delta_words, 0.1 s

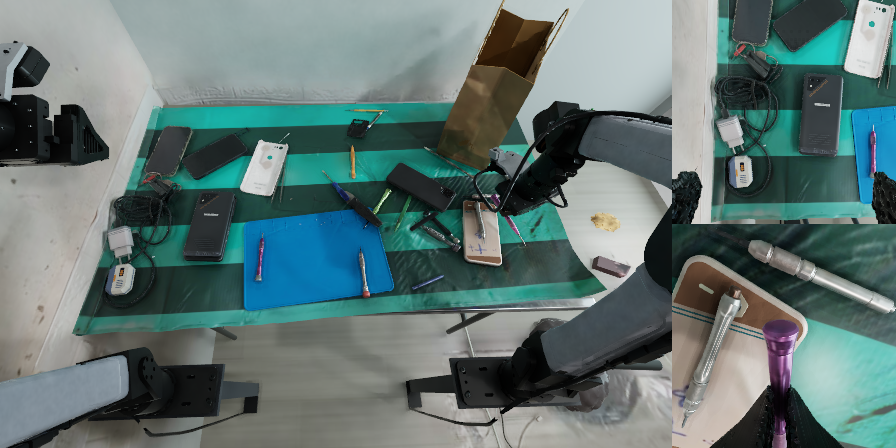R 375 563 342, 1 100 6, 92 -3 38, 8. L -346 308 270, 1 89 45, 100 -3 4, 93. Camera 609, 1 88 48, 100 -1 0

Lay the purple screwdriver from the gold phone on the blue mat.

R right 1 up 24 away 2 tipaway 4 tipright 1 close 8 L open 1
